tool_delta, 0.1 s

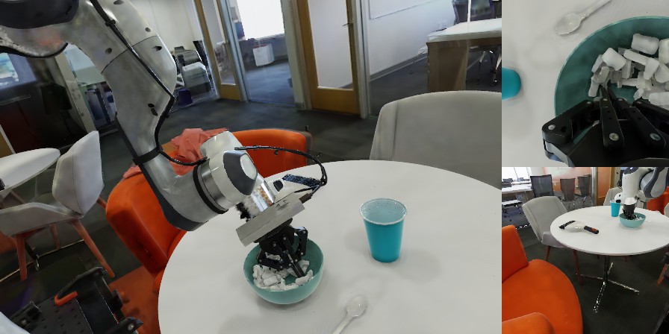R -4 513 544, 35 90 -25, -92 28 -26, 5. Camera 535, -9 40 91, 98 22 0

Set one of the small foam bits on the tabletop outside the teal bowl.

R501501454500500500495
